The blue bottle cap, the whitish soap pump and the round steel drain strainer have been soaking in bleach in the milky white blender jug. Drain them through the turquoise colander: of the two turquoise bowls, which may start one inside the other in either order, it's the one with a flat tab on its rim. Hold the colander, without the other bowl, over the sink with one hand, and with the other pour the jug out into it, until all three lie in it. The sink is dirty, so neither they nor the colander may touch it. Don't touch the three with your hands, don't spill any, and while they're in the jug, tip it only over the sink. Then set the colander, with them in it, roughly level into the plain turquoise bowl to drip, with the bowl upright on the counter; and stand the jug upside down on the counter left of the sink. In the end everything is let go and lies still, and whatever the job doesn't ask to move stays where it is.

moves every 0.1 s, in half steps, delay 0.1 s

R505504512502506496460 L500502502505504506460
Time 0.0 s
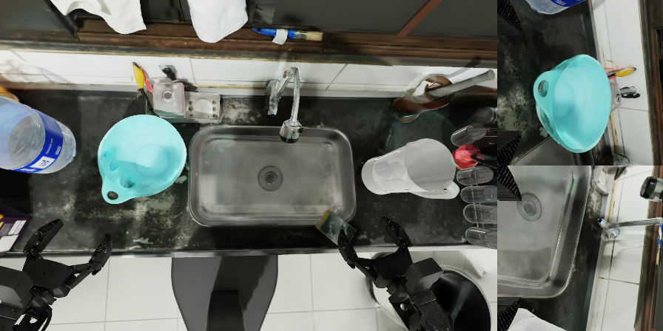C579 R585668243480558579596498526106e577628112 L420669243522558579596500473105e424628112

R508508521501510490460 L500504502509506511460
R508514537504514483460e536504514 L502514498514510517460e479444476
R511516547506518479460e546506521 L502518498518514520460e469436477
R506528538506518477463 L501526494516516522461
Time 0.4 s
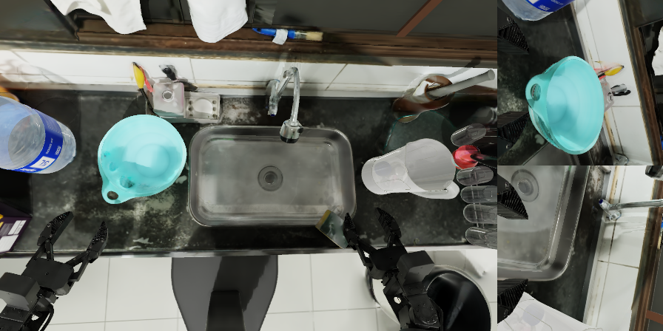C579 R589670248495558581598487516067e580629114 L420668245520551584594514469065e423623109

R510526537508518477474 L500524496519514524471
R507530529512516479485e526504515 L500522498521514524483e472476501
R513530525514514476494e529498513 L500522498518514522494e462478506
R513542509512512479500 L502524496517516524500
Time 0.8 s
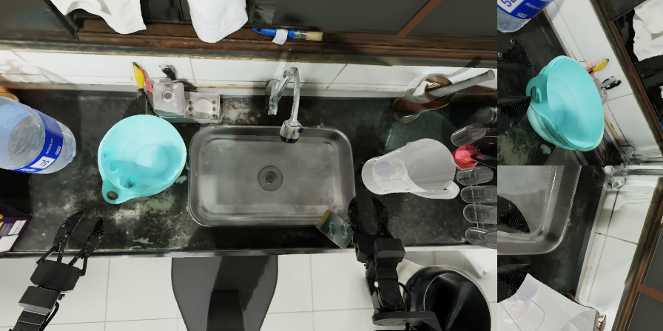C579 R595674256519548586594466498036e585632117 L420671245522540589584538462031e418618109

R519540504516512480500 L500520498521514524500
R524540496520510482500 L498518500521514524500
R529540489522510482500e506498501 L496518502521514524500e474514519
R538540482525510487500e511500505 L496516504523514524500e472516521
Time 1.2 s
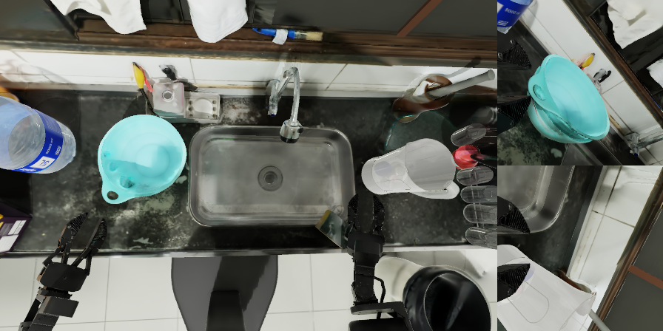C579 R599678257531532589588455486036e585632118 L420673245524531592573556461031e415619111

R542538480525508489500 L498520502521516524500
R554530476528510495500 L498518502521514524500
R556524478530510501500 L496514504521514526500
R562518482530512503500e511528529 L499514506521514526500
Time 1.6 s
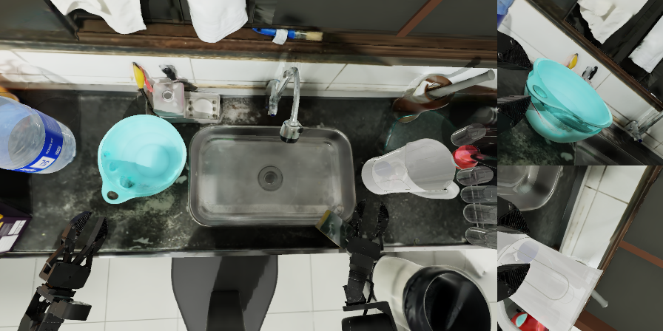C579 R610683253539508592584456468036e585635121 L420676246531520593555576465031e411624116

R565512485529512507500e516530537 L497514506523514524500
R559506492527510511500 L497512506523514524500
R561504492527512513500 L497514506521514526500
R564498495526514515500 L497510506523514526500
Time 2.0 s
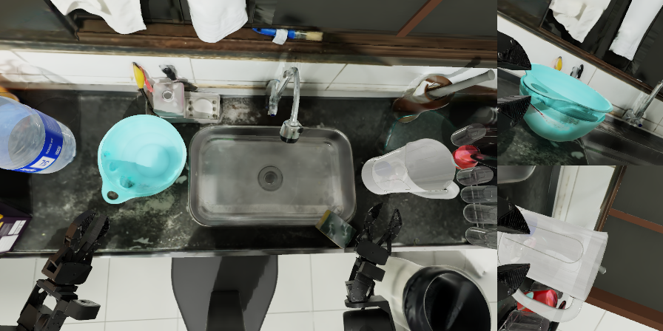C579 R621684250546494589583468455036e586641126 L421678247537512592538588473031e408629120

R564496499524516518500 L495510509523514526500
R563490504524516518500e510526539 L495510509523514526500
R555490506522514518500e514520537 L495506509520514522500
R533494509513508511500 L495504507512508515500
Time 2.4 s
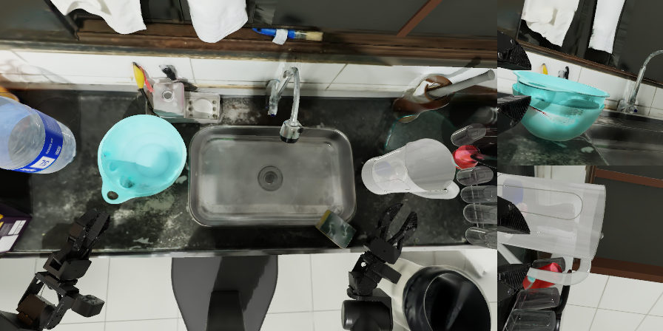C579 R634683249557486581580488442036e586646133 L421679248545505589519597485031e406633126

R525496507509506509500 L497504506509506513500
R529494505509508511500 L498504504511506513500
R525492506509508509500 L497504506511506511500
R521492506509506507500 L498504504509506509500
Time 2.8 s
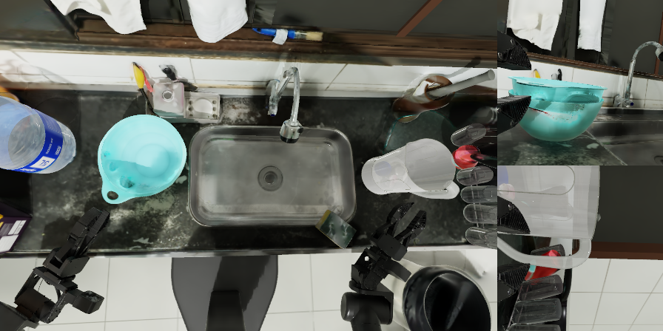C579 R641681250563484576577500436036e587649137 L421680249550502587508599494031e404635129

R517496504507504507500e511502513 L500504504505504508500
R515496505505504506500e515500511 L500504502505504506500
R511496505504502504500 L500502502504502504500
R508496503 L498504502502502504500
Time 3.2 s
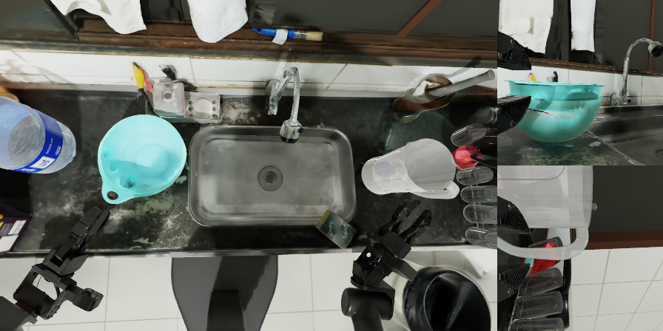C579 R644680251566484573575505434036e588649138 L421680249552501585504600497031e403636131

R508498503502502504500 L498504502502502504500
R511498505502504504500 L498504502505502506500
R509494505504502504500 L498504502504502504500
R504496504
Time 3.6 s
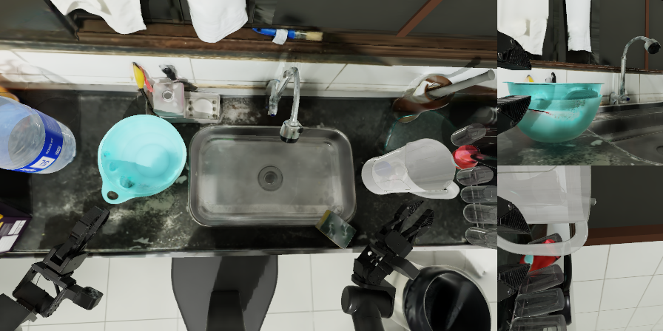C579 R646680251568485572573509433036e588650139 L421680250554500584501600500031e403636132

hold
hold
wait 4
R507498507 L507498507
R514496515 L512498517500500502500
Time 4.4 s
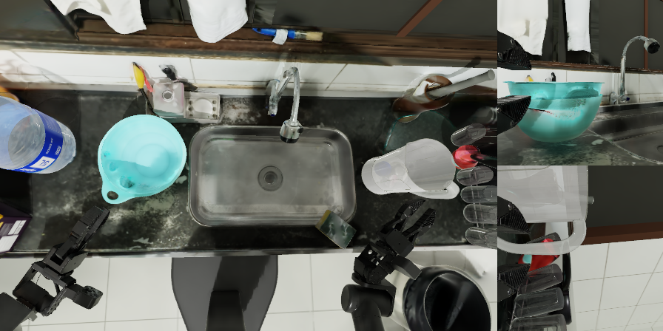C579 R646680252568484572573510433036e588650140 L421681250554500584500600500031e402637132

R521494526 L519494530
R525492528 L526488534
R523492526 L525488530
R518494518 L521490524
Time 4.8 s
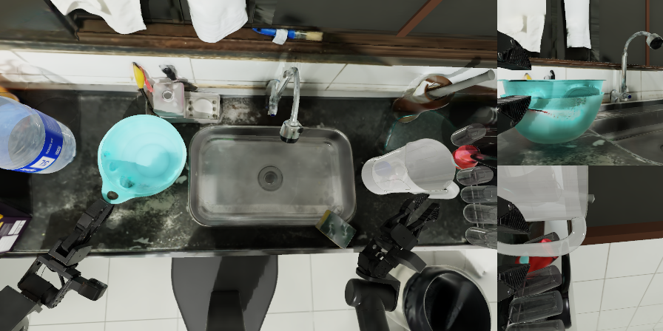C579 R650679256568484572573510433036e590650143 L424681255554501584499600499031e403639134

R516496514 L518492520
R513496513 L516492518
R511496511 L514492515
R509496509 L511492513
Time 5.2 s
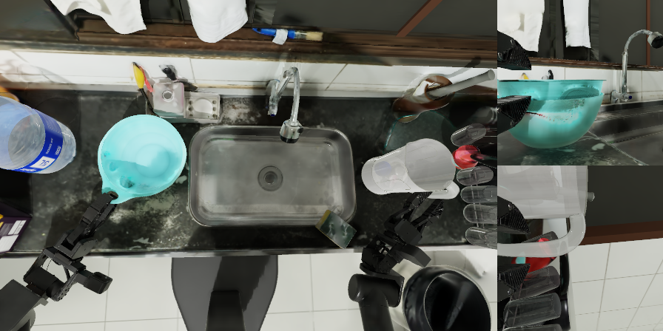C579 R652678259568484572573510433036e592651145 L426681259554501584499600499031e403641136

R509498507 L509492509
R509498507 L509492509
R509498507 L509492511
R507496507 L511492511
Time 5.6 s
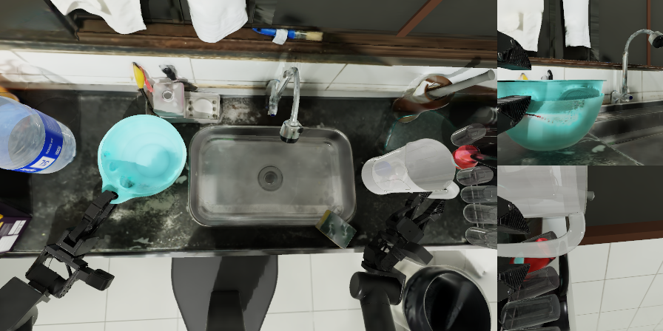C579 R654678260568484572573510433036e592651146 L427681260554501584499600499031e403641137

R505496506498502500464 L509492507500502500468
R502498502500502500464 L506492503500502500468
R500496502500500500473 L504492502502502500477
R502498500500500500483 L504492502
